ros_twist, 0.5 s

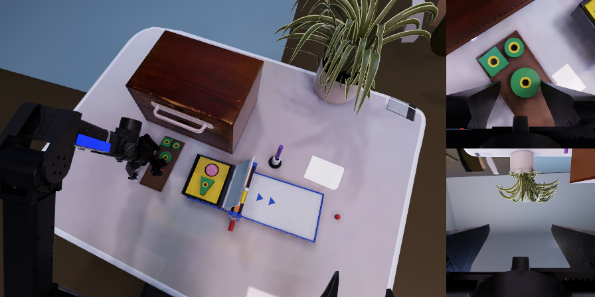R 243 -268 308, 98 2 -18, -2 100 4, 90. L 440 287 22, 35 -27 -90, -60 -80 0, 63. Camera 225 -25 803, 36 14 -92, 32 -95 -2

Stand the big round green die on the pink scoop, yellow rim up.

right_twist: {linear: {x: 0.000, y: 0.000, z: 0.000}, angular: {x: 0.00, y: 0.00, z: 0.00}}
right_gripper: {position: 0.090}
left_twist: {linear: {x: -0.001, y: -0.001, z: -0.001}, angular: {x: 0.01, y: 0.00, z: 0.00}}
left_gripper: {position: 0.043}
